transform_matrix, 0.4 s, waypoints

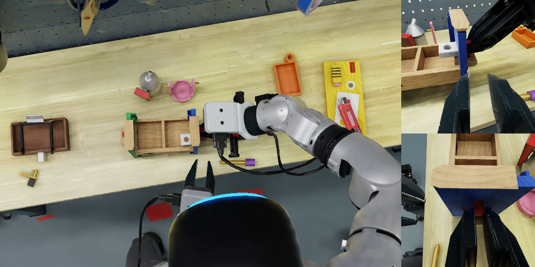R 267 7 72, 4 76 -65, 100 -4 1, 7. L 204 18 71, 94 -22 -25, -23 -97 -1, 17. Camera 103 32 1029, 17 -2 -99, -11 -99 0
right matrix: 0.023 0.999 0.037 0.267 0.650 -0.043 0.758 0.007 0.759 0.006 -0.651 0.072; gripper: 0.007
left matrix: 0.241 -0.232 0.942 0.204 -0.064 -0.973 -0.223 0.018 0.968 -0.007 -0.249 0.071; gripper: 0.017

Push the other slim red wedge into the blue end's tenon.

right matrix: 0.023 0.999 0.036 0.267 0.645 -0.043 0.763 0.009 0.764 0.006 -0.645 0.074; gripper: 0.027
left matrix: 0.241 -0.238 0.941 0.204 -0.064 -0.971 -0.230 0.018 0.968 -0.004 -0.249 0.072
